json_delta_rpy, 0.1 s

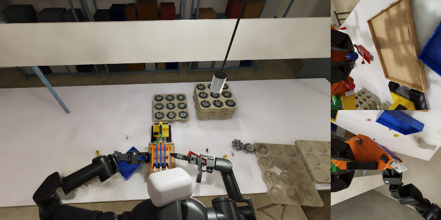R 394 -48 253, 27 96 6, -31 2 95, 16. L 402 104 200, 24 -72 -65, 93 -2 37, 16. Camera -57 16 1258, 64 -3 -77, -5 -100 0

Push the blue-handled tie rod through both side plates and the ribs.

{"right": {"grip": 0.00}, "left": {"position": {"x": 0.0, "y": -1.6, "z": 0.0}, "grip": 0.00}}
